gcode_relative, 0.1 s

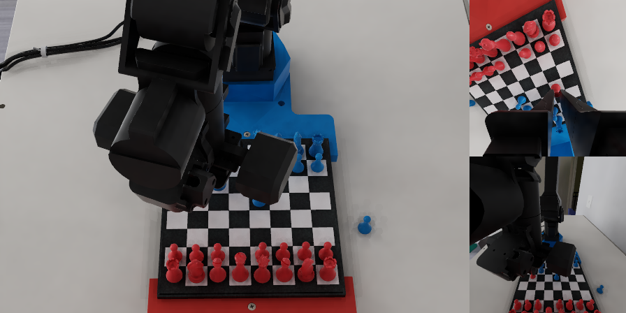R 183 -56 56, 1 1 -100, -41 -91 -1, 7. Camera 582 -33 659, -58 2 -81, 3 100 0

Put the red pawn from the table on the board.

G91 G1 X14.6 Y10.2 Z-0.2 A0.1 B0.1 C-0.4 S3.9
